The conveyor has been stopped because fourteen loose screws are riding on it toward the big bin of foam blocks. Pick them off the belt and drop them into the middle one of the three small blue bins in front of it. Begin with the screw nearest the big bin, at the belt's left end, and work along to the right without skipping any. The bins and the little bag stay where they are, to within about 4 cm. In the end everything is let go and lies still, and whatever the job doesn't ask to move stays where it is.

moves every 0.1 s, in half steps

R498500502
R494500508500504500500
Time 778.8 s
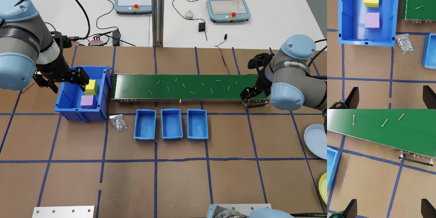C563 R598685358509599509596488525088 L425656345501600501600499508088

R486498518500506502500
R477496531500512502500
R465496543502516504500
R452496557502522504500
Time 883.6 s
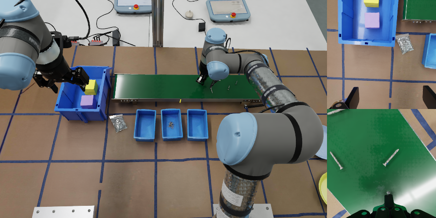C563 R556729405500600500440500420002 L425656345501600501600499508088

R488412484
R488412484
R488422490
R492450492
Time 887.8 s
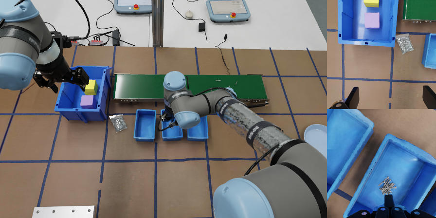C563 R515732354500600500415500447002 L425656345501600501600499508088

R500536500
R500546500
R500546498
R500540498500500500519
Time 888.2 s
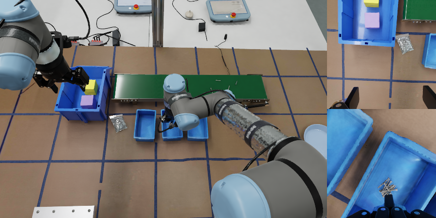C563 R515736354500600500415500447002 L425656345501600501600499508088

R500532498500500500519
R500480498500500500519
R500432500500500500519
R522390517498500500507
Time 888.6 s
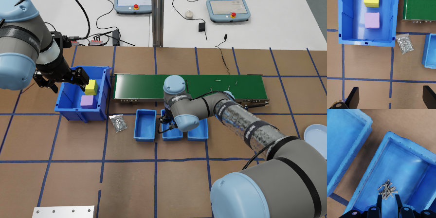C563 R516736354500600500415500447021 L425656345501600501600499508088

R543360535
R543388533
R535420527
R522454515
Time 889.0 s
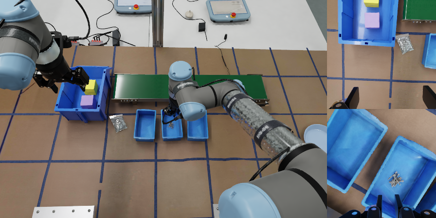C563 R520722358500600500415500447021 L425656345501600501600499508088

R510476508
R504490504
R502496502
hold
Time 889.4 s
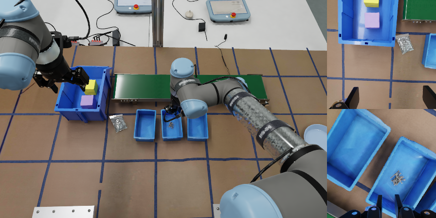C563 R521720358500600499415500447021 L425656345501600501600499508088

R523502527500508500500
R582510588500522500500
R666524660500544500500
R656526648500540500500
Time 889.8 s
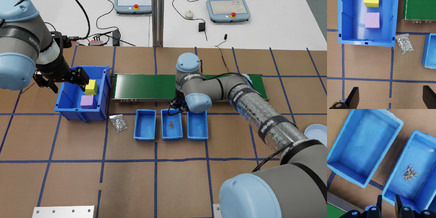C563 R529721367500600500411500454021 L425656345501600501600499508088

R721536682500552500500
R674530635500540500500
R710536642500544500500
R693534617500540500500
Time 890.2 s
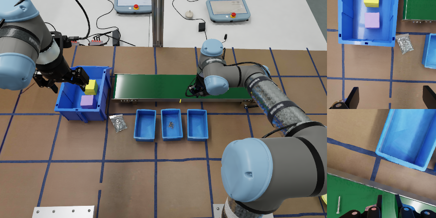C563 R549724384500600500405500469021 L425656345501600501600499508088

R648526586500530500500
R601520555498520500500
R555512529498512500500
R528508515498506500500
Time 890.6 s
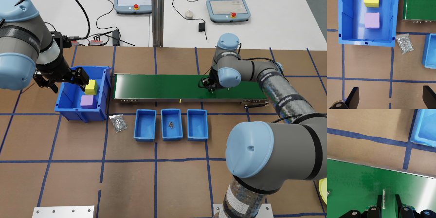C563 R566726394500600500402500480021 L425656345501600501600499508088

R512506506
R506504504
R504504502
R502504500
R502504500
R500504500
R500504500
R500504500
R500504500
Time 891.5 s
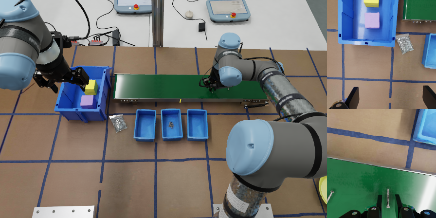C563 R568727395500600500402500482021 L425656345501600501600499508088

hold
hold
hold
R500502500500500500493
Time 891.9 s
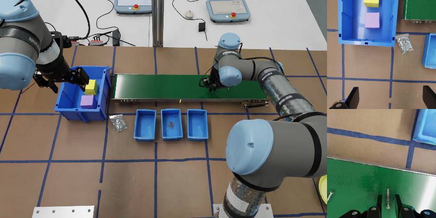C563 R568727395500600499402500482021 L425656345501600501600499508088

R500504500500500500493
R500506500500500500493
R500506500
R500508500
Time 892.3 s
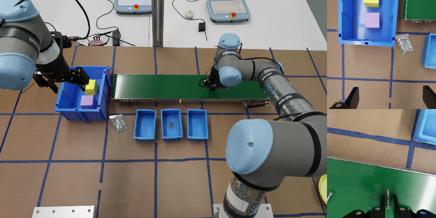C563 R568728395500600499402500482013 L425656345501600501600499508088

R500508500
R500508500
R500508500
R500508498
